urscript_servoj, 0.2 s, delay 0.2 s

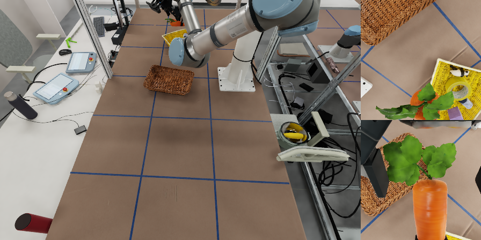R joints 42 -62 131 -102 110 22, 428 -179 343, 25 23 -94, 70 -72 0, 30. L joints -45 -167 -76 -71 -144 -106, 469 -138 399, -30 -30 -91, 70 -72 0, 88. Camera 374 1117 1003, 3 -58 -82, -100 -4 -1
servoj([0.7297, -1.0753, 2.2778, -1.7735, 1.9283, 0.3875]) # right
rq_move(167) # right
servoj([-0.7828, -2.9232, -1.3219, -1.2454, -2.5111, -1.8462]) # left
rq_move(1) # left

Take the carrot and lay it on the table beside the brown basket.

rq_move(254) # right
servoj([-0.7567, -2.9035, -1.3086, -1.3023, -2.4922, -1.8772]) # left
rq_move(46) # left
